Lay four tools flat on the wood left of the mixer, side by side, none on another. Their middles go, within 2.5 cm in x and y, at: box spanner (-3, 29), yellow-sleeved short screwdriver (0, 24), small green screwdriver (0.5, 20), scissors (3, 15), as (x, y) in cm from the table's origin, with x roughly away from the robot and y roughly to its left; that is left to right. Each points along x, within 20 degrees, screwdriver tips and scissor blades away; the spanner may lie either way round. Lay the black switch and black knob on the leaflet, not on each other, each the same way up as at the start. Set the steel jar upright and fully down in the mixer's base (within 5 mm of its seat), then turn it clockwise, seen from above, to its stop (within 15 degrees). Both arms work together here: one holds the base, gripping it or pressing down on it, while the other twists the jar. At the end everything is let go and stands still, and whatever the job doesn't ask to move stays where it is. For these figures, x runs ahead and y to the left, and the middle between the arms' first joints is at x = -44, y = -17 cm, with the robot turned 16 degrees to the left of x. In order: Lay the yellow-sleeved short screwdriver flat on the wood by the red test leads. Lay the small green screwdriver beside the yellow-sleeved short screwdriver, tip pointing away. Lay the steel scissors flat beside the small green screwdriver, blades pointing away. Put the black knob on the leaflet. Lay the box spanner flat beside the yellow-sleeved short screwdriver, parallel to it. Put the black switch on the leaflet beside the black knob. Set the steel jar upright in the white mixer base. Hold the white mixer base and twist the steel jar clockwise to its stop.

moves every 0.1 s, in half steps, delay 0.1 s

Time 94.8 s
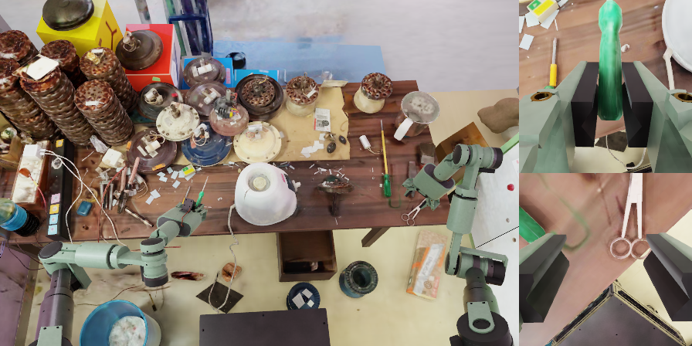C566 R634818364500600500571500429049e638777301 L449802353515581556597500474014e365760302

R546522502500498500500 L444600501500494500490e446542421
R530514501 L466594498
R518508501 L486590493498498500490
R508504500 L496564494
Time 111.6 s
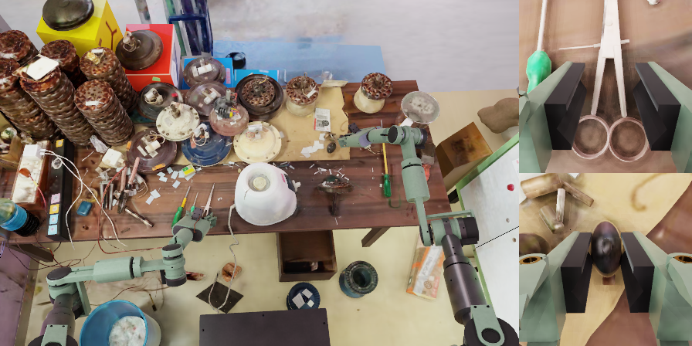C566 R581835433474587543586500551019e618765320 L452836358512582557598500479031e366774290

R500494498 L498488496
R500486498 L498476492
R500472498 L491458486500496500519
R500458498 L481442481498492500519
R492464508504506500490 L446454489494472498514
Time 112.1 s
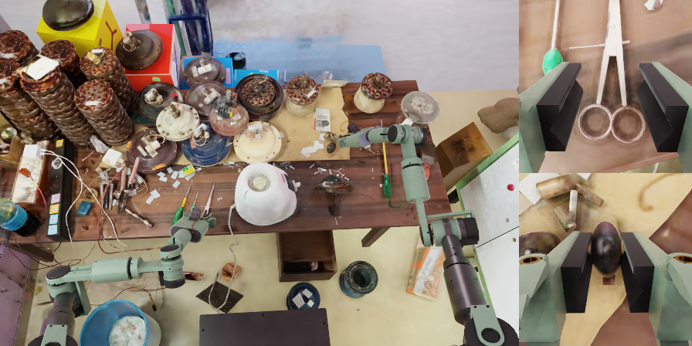C566 R580832431474587542586501552019e618765320 L450830356511582556598500481041e366773291

R485470519510514502490 L418470496490452496500
R472484537516522505490 L402482497488442495500e511520483
R462494550522530507490 L394488497486440495500e511522483
R455498556524532507490 L394490497486438495500
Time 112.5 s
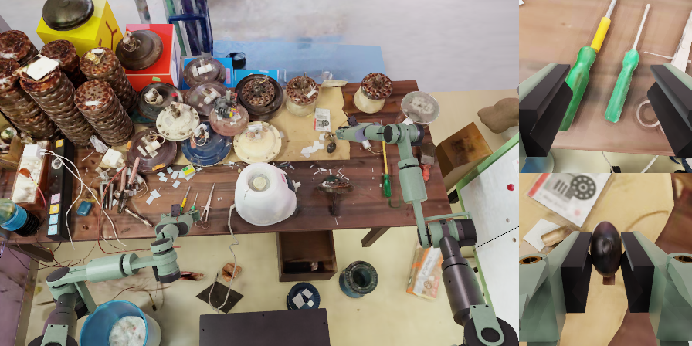C566 R578826437477583551591499542019e617766319 L435823355497585553599497511049e366774290

R455504556524532505490 L394490497486438495500
R460502548520528505490 L396490499486438495500
R464500540518522505490 L396488499486438495500
R473498527512516503490 L406488499488444495500
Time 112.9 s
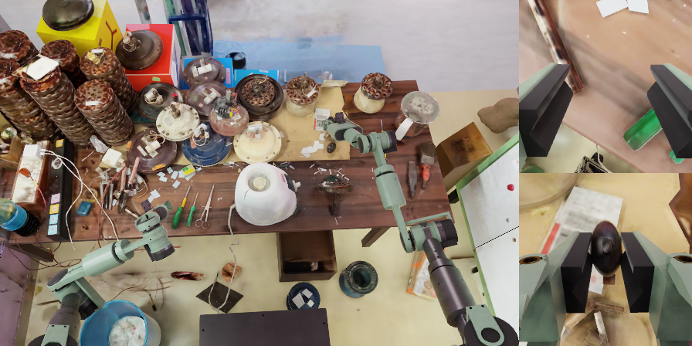C566 R569827449489571570599500516019e605769317 L408821354477591535579497562049e367775289

R485496517508508500490 L414490500490450496500
R492498510 L440494499492466496500
L464496500496480498500
L484498499498490500500
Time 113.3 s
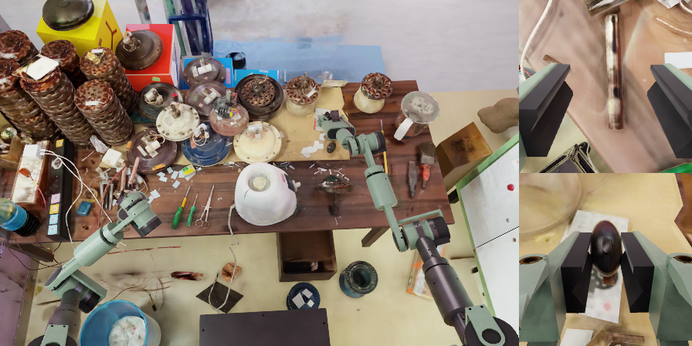C566 R566826453493567574599500510018e600768318 L392819354471594520555500584049e366774290

Re490502498
Re490502498
hold
hold
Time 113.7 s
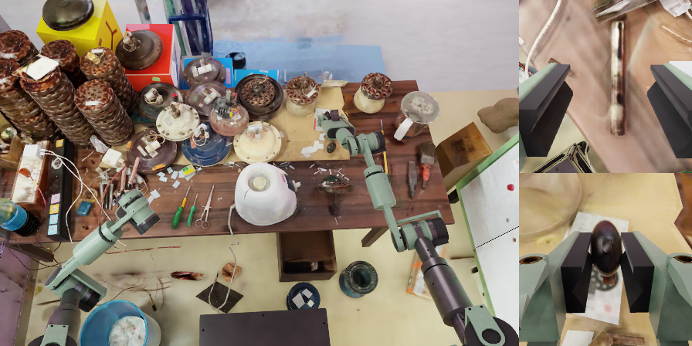C566 R566826453493567574599500510018e599768317 L391819353470594518553500585049e366774291

hold
hold
R500504506 L502514502496500492483
R501508512 L504528504491500486483
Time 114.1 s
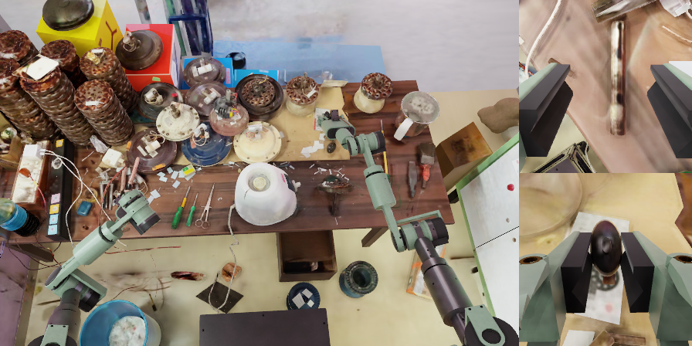C566 R565826453493567574600500510018e599768317 L391819353470594518553500585049e366774291

R501514524 L508550506485500475488
R502522534 L512568509479500469500
R501520528 L506558506487498479500
R501520520 L502542502494498490500
